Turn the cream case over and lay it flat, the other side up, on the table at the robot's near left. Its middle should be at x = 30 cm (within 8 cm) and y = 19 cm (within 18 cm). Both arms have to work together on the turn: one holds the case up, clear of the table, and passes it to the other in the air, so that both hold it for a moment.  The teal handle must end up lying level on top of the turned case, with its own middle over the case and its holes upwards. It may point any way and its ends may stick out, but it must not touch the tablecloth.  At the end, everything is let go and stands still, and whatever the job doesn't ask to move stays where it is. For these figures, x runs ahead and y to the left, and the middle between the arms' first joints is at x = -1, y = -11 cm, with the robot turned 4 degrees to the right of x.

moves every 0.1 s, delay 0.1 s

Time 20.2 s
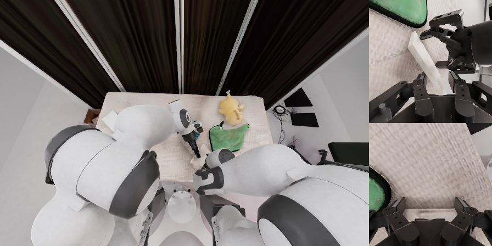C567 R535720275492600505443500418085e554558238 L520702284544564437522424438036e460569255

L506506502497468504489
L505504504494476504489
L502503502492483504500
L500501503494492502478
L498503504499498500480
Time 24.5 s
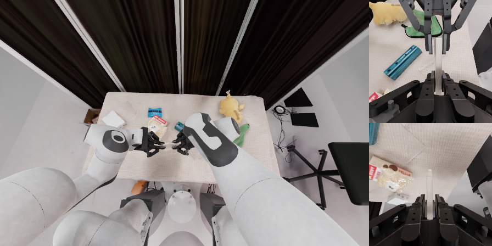C567 R486674292430571496505499400015e545551208 L473676291571571503505500400009e428549204

R501500500500500500489
R501500501500500500491
R501500501500500500491
R501500501500500500491
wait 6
L500500500500500500531
L500500500500500500531
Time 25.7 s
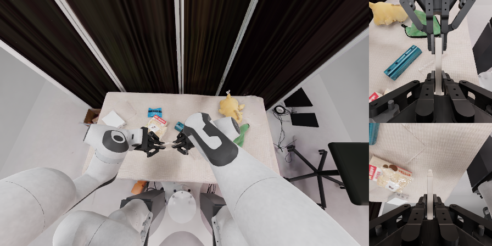C567 R486674292430571496505499400009e545551208 L472676291571571503505500400010e428550204

L499499500500500500539
R498500498 L498498500500500500531
R498499498 L492492499500500500522
L486486499500500500514
R496501499504497501491 L475476499500500500505
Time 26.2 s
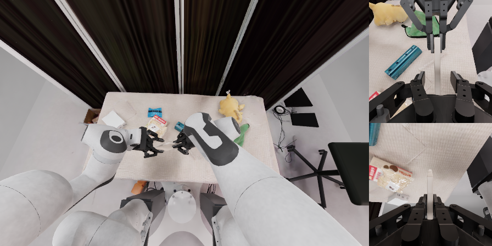C567 R487674292430571496505499400009e545551208 L470674291571571504505500400047e427550201

R491502498507494502491 L468470498
R482507496513487502491 L460470497
R476510494518482502491 L457473497
R470511495521479504491 L453483497499500500511
R469512495523477504491 L451487497499500500511
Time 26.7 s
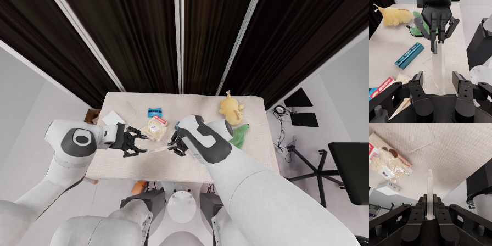C567 R479676290428570495528522407009e547551213 L451660290571571504505501400051e426552188

R468512495523476504491 L450492496499500500515
R468512495523477504491 L450493497499500500508
R468512494523477504491 L450493498500501500515
R469513494524477504491 L449493498500501500508
R468512494523476504491 L452494497499500500512
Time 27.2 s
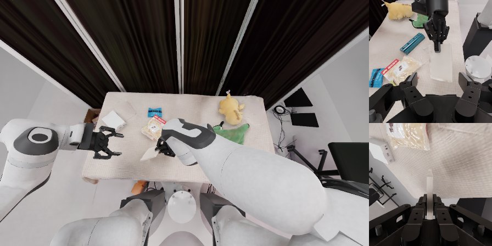C567 R462683286426567491560559447009e550555229 L425656287570571504505501400074e425552190

R468511495523476504491 L457495498499500500506
R469514495522478503491 L471496500500501500506
R470517495521479503491 L481497501
R476522496516485502491 L493499501
R481524499510490502491e490522528 L497501501
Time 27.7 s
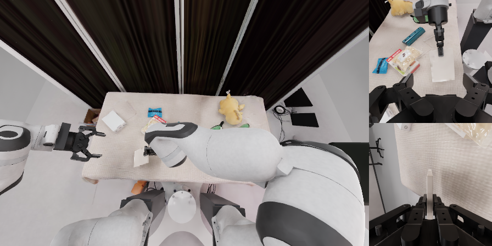C567 R446690283427567487567574502009e549563246 L409653286571571504505501400084e424551197

R489521499505496501491e491517520
R492516499
R497507500501500500516
R499503500500500500516
R500500500500500500532
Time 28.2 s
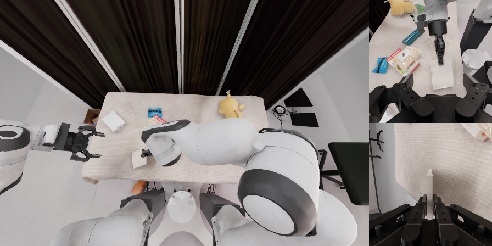C567 R442698282427567487566574511014e547571255 L408653286571571504505500400084e423551197

R499499499500500500524
R502505500500500500519
R505510500500500500511
R509517501500500500507
R510519502
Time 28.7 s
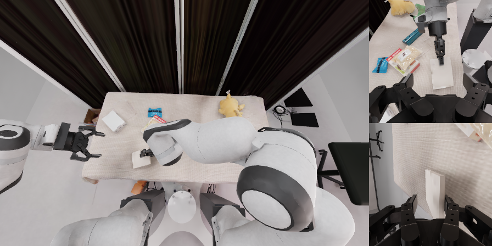C567 R443701282427567487566574511046e547572257 L408653286571571504505500400084e423551198

R510518502
R510517502
R510514502
R511512502
R513507502
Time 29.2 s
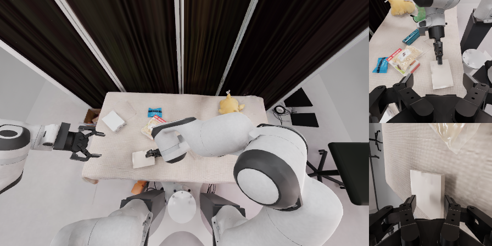C567 R449710284427567487566574511049e549577262 L408653286570571504505500400084e423551198

R514503501
R514500501
R513499500
R507499499
R502499499
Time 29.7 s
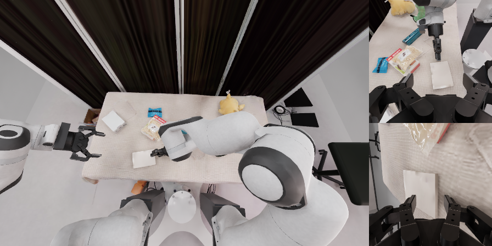C567 R456712285427567487566574511049e552577262 L408653286570571504505500400084e423551198

hold
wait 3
R503494499
R507488500
R516474502
R521465504500499499500
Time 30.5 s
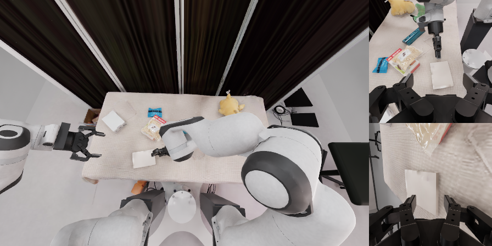C567 R458708285427567487566574511049e552573258 L408653286570571504505500400084e423551198

R530464511503494495505
R534469517506490491505
R534482524507487488508
R532492526508485486505
R530500528508484484509
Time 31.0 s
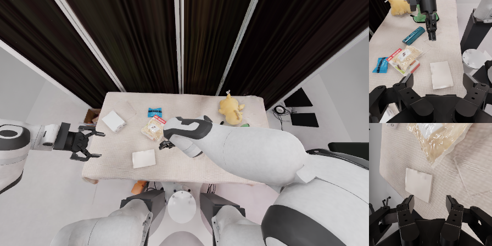C567 R473694294439578484572562530057e553559240 L408653286570571504505500400084e423551198

R528500530509484484506
R529498530509484485509
R529499530509484485506
R529500530509484484509
R528500530509484484506
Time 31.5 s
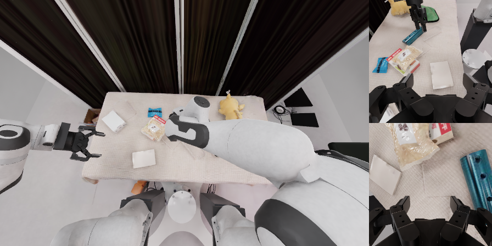C567 R489693310469594486572533561071e552559240 L408653286570571504505500400084e423551198

R528501530509484485509
R529501531510484485506
R524511526508487487507
R518521521507490489500
R509525512503494494500
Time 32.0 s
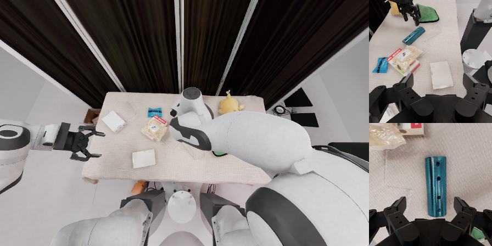C567 R503695324497600497557504582084e550561243 L408653286570571504505500400084e423551198

R503520506
R499508500
R499502501
hold
hold
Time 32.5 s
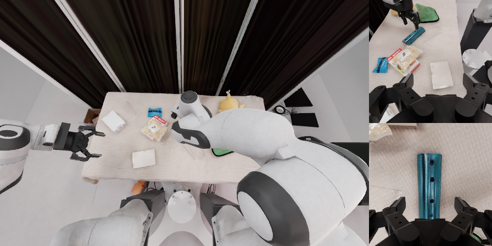C567 R505701327500600499554501584085e549565248 L408653286570571504505500400084e423551198

hold
R499505500
R499511499
R499522499501500500490
R499530499501500500490
R499530500500500501492
R499527501
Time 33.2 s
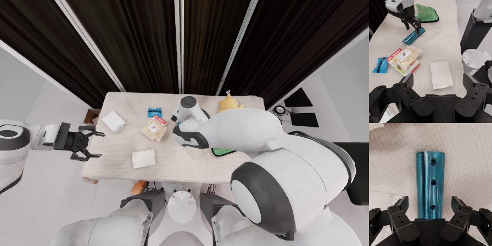C567 R504711326500600499554500584075e548569252 L408653286570571504505500400084e423551198

R500517503
R499514501
R499507500501500500460
R500502501500500500460
R500500500500500500460
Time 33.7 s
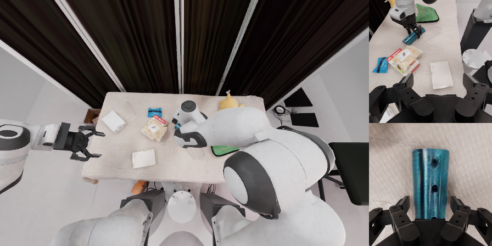C567 R504718326500600500554500584067e547573257 L408653286570571504505500400084e423551198

R500500500500500500460
R500500499500500500460
R500500499500500500460
R500493498500500500460
R500486497
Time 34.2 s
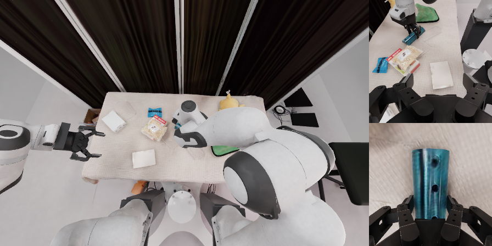C567 R504718326500600500554500584054e547572256 L408653286570571504505500400084e423551198

R496472487500497500490
R492464478499494500490
R483471464499489500490
R477482456499483500490
R471494452499481501490
